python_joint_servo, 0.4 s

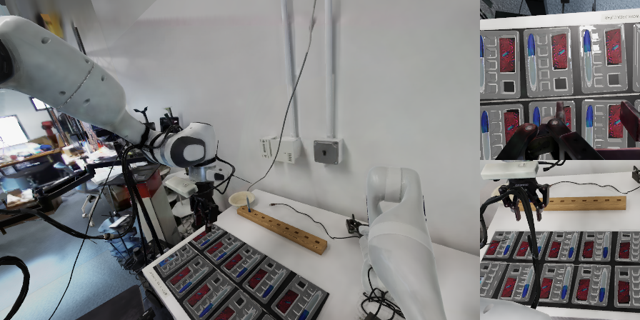R joints 6 9 13 -128 1 123 10, 448 159 226, -24 -4 -97, -14 99 -1, 60. Camera 290 -402 644, 50 80 -34, 81 -57 -16
arm.servo_j([0.098, 0.158, 0.226, -2.232, 0.016, 2.152, 0.179])
arm.gripper.move(0.060)

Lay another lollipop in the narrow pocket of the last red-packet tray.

arm.servo_j([0.099, 0.105, 0.229, -2.288, 0.019, 2.189, 0.137])
